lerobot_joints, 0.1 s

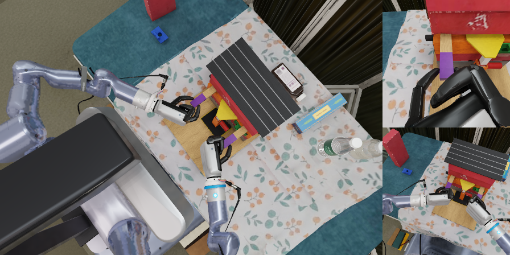R joints 10 -100 50 -97 -4 -21 -214, 401 -74 165, 75 -3 -66, 3 100 -1, 23, tips -36 72 128, -36 118 134, -33 84 80, -50 84 71, -68 90 65. L joints -11 -97 -50 -89 10 -34 219, 405 97 166, 75 -2 -66, -3 -100 -1, 23, tips 46 68 129, 50 115 135, 39 83 80, 54 85 69, 70 91 59. Camera 247 -77 1108, 10 12 -99, 78 -62 0
{"right_j1.pos": 10.3, "right_j2.pos": -100.1, "right_j3.pos": 49.6, "right_j4.pos": -96.9, "right_j5.pos": -4.1, "right_j6.pos": -21.0, "right_j7.pos": -214.5, "right_grip.pos": 23, "right_thumb_x.pos": -36.0, "right_thumb_y.pos": 72.2, "right_thumb_z.pos": 127.9, "right_index_x.pos": -36.1, "right_index_y.pos": 118.0, "right_index_z.pos": 134.5, "right_middle_x.pos": -33.3, "right_middle_y.pos": 84.0, "right_middle_z.pos": 79.7, "right_ring_x.pos": -49.8, "right_ring_y.pos": 84.2, "right_ring_z.pos": 71.4, "right_little_x.pos": -67.7, "right_little_y.pos": 89.8, "right_little_z.pos": 64.7, "left_j1.pos": -10.7, "left_j2.pos": -97.4, "left_j3.pos": -50.3, "left_j4.pos": -89.4, "left_j5.pos": 9.9, "left_j6.pos": -34.0, "left_j7.pos": 219.0, "left_grip.pos": 23, "left_thumb_x.pos": 45.9, "left_thumb_y.pos": 68.4, "left_thumb_z.pos": 128.5, "left_index_x.pos": 50.0, "left_index_y.pos": 115.1, "left_index_z.pos": 134.7, "left_middle_x.pos": 39.4, "left_middle_y.pos": 83.3, "left_middle_z.pos": 79.8, "left_ring_x.pos": 54.0, "left_ring_y.pos": 84.8, "left_ring_z.pos": 68.6, "left_little_x.pos": 69.9, "left_little_y.pos": 91.3, "left_little_z.pos": 59.0}

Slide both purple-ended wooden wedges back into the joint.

{"right_j1.pos": 13.6, "right_j2.pos": -100.4, "right_j3.pos": 50.9, "right_j4.pos": -93.2, "right_j5.pos": -3.3, "right_j6.pos": -22.2, "right_j7.pos": -213.4, "right_grip.pos": 0, "right_thumb_x.pos": -36.0, "right_thumb_y.pos": 72.1, "right_thumb_z.pos": 127.9, "right_index_x.pos": -36.1, "right_index_y.pos": 117.8, "right_index_z.pos": 134.4, "right_middle_x.pos": -33.2, "right_middle_y.pos": 84.0, "right_middle_z.pos": 79.6, "right_ring_x.pos": -49.8, "right_ring_y.pos": 84.2, "right_ring_z.pos": 71.3, "right_little_x.pos": -67.7, "right_little_y.pos": 89.8, "right_little_z.pos": 64.7, "left_j1.pos": -13.9, "left_j2.pos": -98.2, "left_j3.pos": -51.6, "left_j4.pos": -85.5, "left_j5.pos": 9.1, "left_j6.pos": -35.3, "left_j7.pos": 218.2, "left_grip.pos": 0, "left_thumb_x.pos": 45.9, "left_thumb_y.pos": 68.3, "left_thumb_z.pos": 128.5, "left_index_x.pos": 49.9, "left_index_y.pos": 114.7, "left_index_z.pos": 134.6, "left_middle_x.pos": 39.4, "left_middle_y.pos": 83.3, "left_middle_z.pos": 79.8, "left_ring_x.pos": 54.0, "left_ring_y.pos": 84.7, "left_ring_z.pos": 68.6, "left_little_x.pos": 70.0, "left_little_y.pos": 91.3, "left_little_z.pos": 59.1}
